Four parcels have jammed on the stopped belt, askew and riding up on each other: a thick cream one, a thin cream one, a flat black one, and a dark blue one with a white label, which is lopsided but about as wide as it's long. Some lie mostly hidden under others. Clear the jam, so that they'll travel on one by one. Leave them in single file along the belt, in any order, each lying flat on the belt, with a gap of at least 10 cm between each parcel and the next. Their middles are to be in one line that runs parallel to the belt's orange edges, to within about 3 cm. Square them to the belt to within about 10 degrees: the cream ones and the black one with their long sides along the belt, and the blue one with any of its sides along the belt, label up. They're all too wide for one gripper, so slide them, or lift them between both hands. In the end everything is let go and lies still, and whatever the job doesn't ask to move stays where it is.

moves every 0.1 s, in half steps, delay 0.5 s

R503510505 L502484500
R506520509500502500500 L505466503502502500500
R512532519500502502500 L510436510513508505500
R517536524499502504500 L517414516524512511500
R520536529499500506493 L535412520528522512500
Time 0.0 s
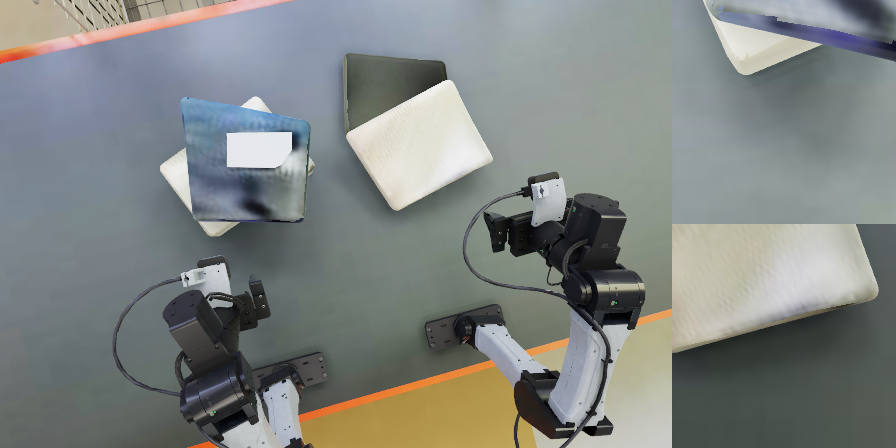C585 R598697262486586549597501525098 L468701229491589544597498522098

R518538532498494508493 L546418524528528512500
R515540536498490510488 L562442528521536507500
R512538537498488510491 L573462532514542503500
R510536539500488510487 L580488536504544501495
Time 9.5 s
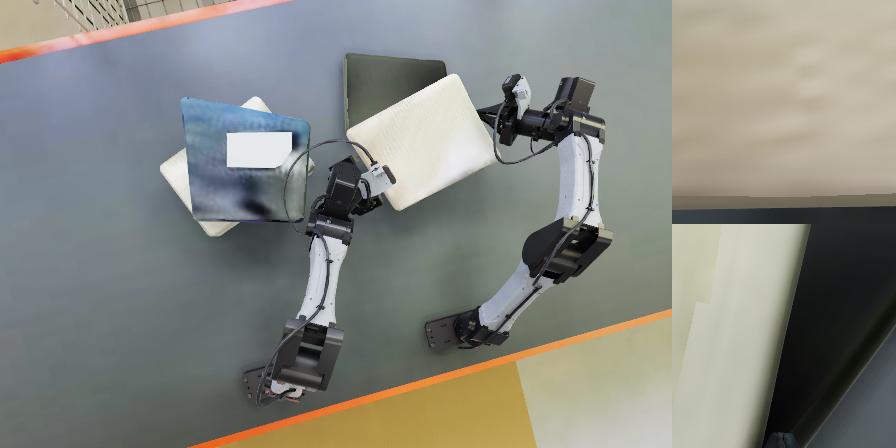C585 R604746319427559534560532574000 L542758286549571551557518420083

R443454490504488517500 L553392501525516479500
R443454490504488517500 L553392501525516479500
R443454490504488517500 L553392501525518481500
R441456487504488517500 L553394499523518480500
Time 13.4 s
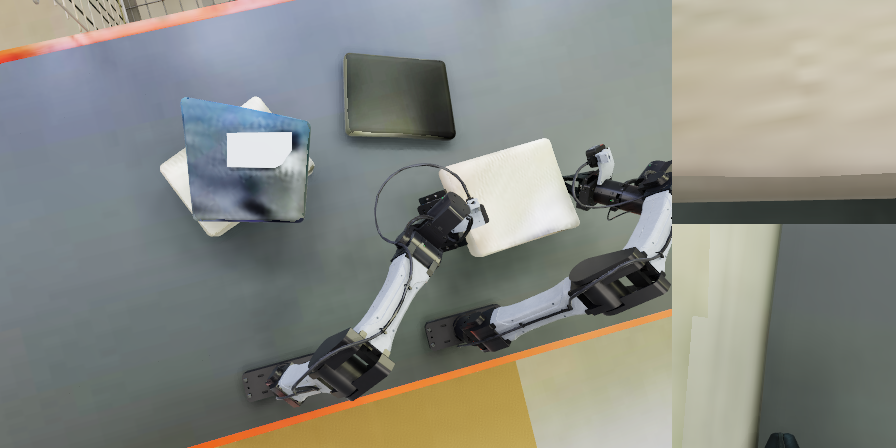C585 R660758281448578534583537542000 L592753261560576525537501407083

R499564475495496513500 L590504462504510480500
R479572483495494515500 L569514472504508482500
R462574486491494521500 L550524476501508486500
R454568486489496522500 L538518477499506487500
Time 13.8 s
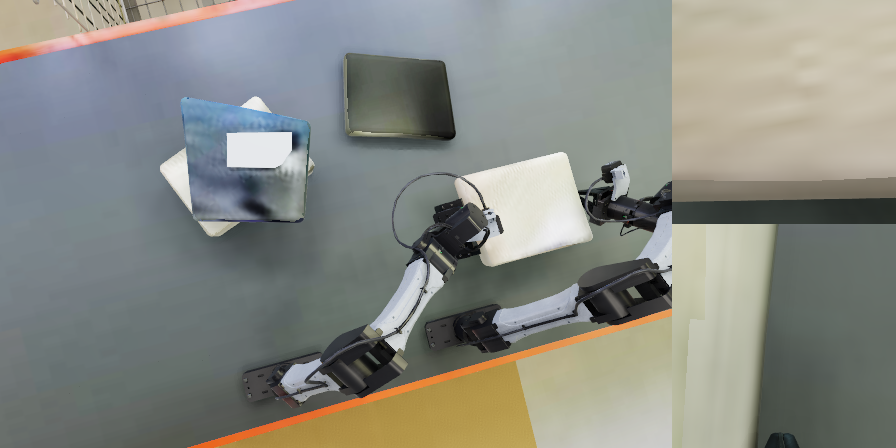C585 R672759272454581538587532538000 L604758255561576523533501406083

R452558486489498524500 L531512478498506489500
R468538487492500517500 L518510483497502493500
R484524490496502511500 L504510491499500496500
R497514493496502509500 L499506494499498494500
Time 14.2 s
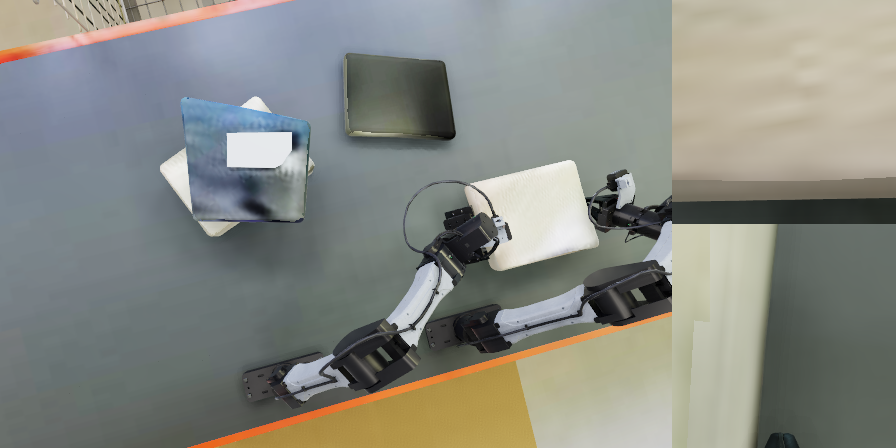C585 R678766270458582538588527538000 L610765253562575523533502406083

R513508497496504507500 L495506495499496494500
R530488504498504508500 L497500495501498488500
R541466511499506504500 L495496493501498484500
R543448511502506498500 L507492495501498484500
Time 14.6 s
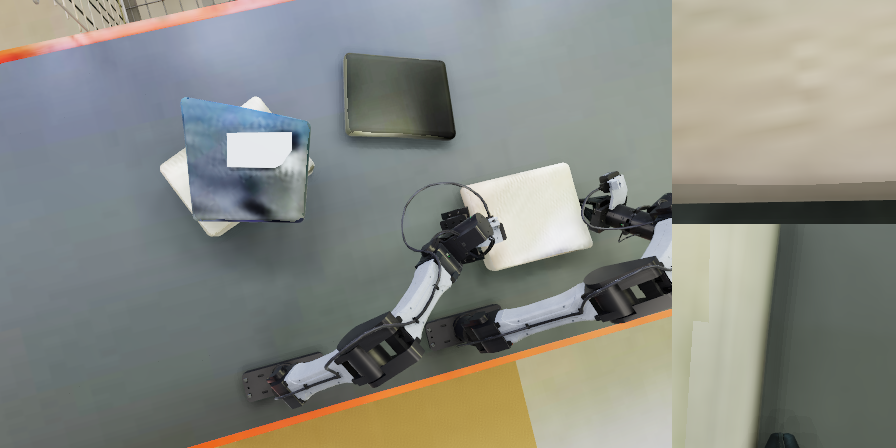C585 R678771269457583537588528539000 L610771252560577522533501406083

R536440506505506497500 L519488498501498484500
R521436498505504495500 L532484505502498482500
R511438494508504491500 L542490505500500482500
R502450492508504493500 L552498507500500482500
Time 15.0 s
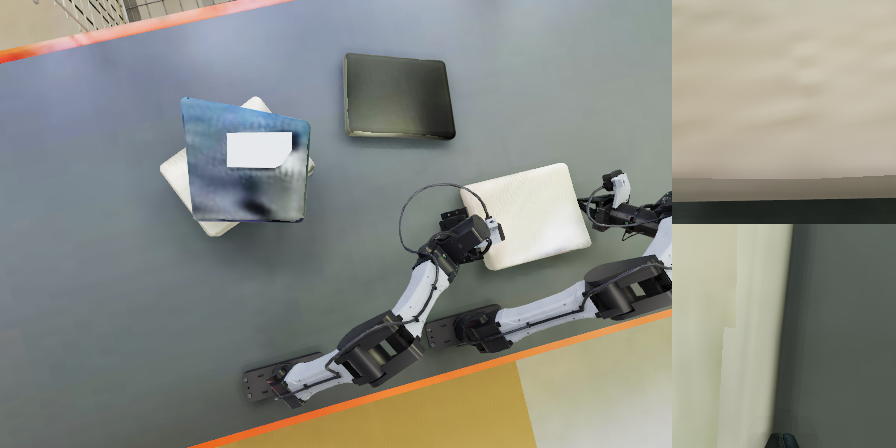C585 R680768271455582535587531538000 L611772253565572524533502406083

R498444491508502493500 L563498511502500480500
R490452490505502497500 L574498510502500480500
R483468486 L579498511503500478500
R473480484499500504500 L584496510503500478500
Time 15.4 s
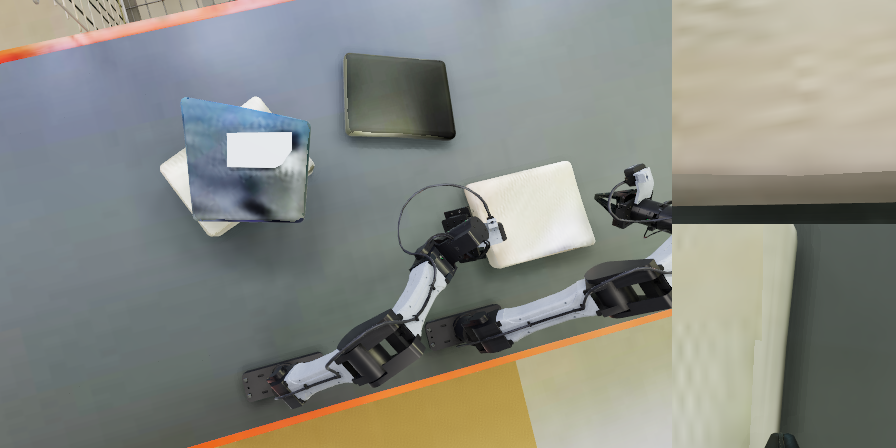C585 R684758272458583537588528538000 L614770254570566527534503406083

R466482485499500506500 L584496510501500478500
R464480486499500506500 L584492510503500478500
R464478486499500504500 L580492509503500478500
R475478491 L556492504501500484500
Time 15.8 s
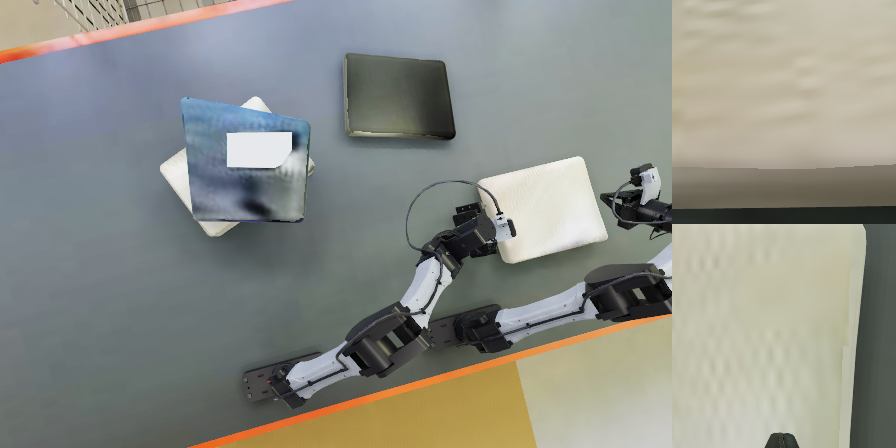C585 R683752272460583539589525539000 L623770257575559529534503406083

R477480495502500502500 L546502504499500487500
R476484497 L542502505499500487500
R476486497502498502500 L542502503499500487500
R480484500 L533506499498498491500
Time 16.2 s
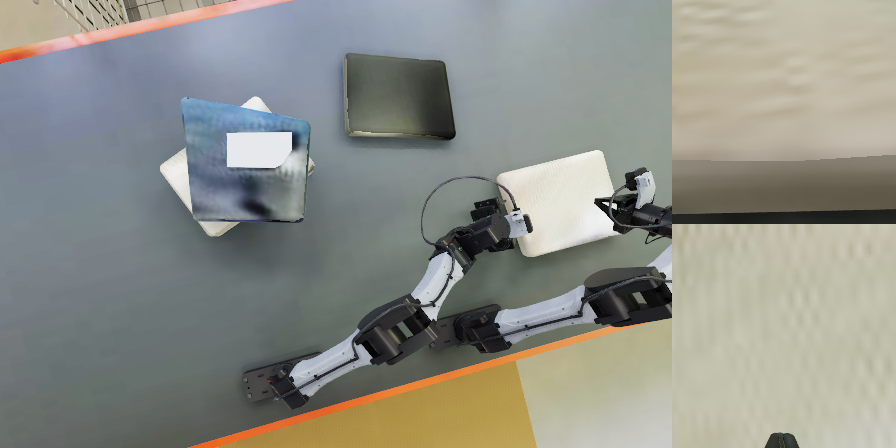C585 R678752269457583536588529538000 L636770260582549530534502406083

R485484501 L528512496497498493500
R485484501 L525514497499498494500
R487486501 L523516497
R487486503502498500500 L521520496499500496500
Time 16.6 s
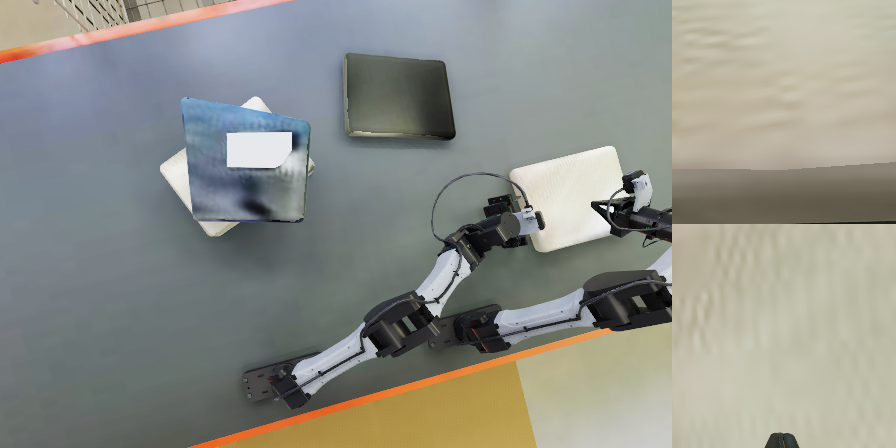C585 R675751267456582536587531538000 L644769263585542531534502406083

R487486503 L519520496497500495500
R487486503 L519522496497498495500
R489486502 L515524495
R489486502 L510526492
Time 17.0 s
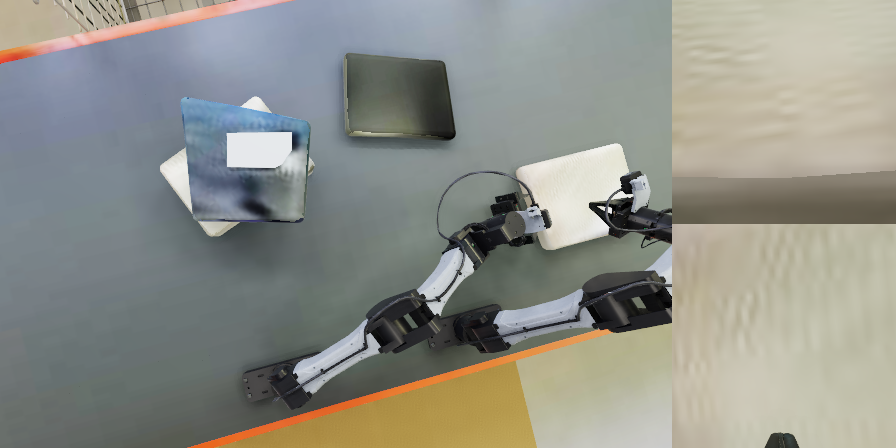C585 R674750266455582535587531538000 L649768264587538532534502406083

R489486502 L504526491
R489486502 L502526490
R491488502 L502526490
R494492501 L502526490
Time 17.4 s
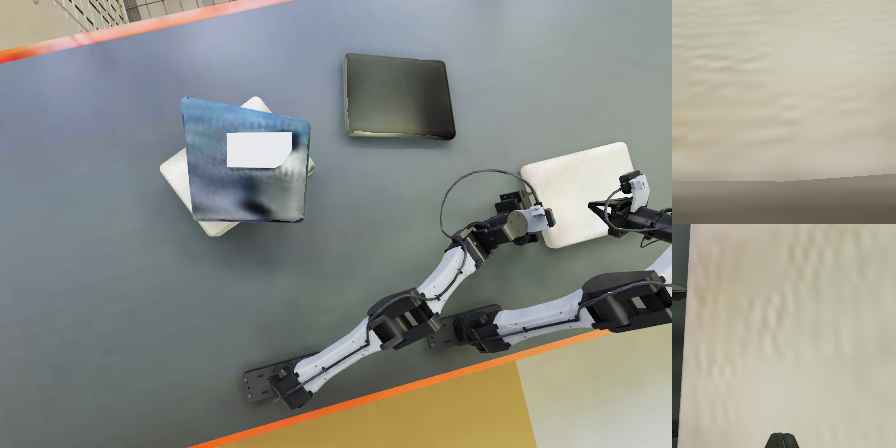C585 R674750267455582535587532538000 L652767265588534533534502406083

L502522492
L498512498
L494502507
L494496509
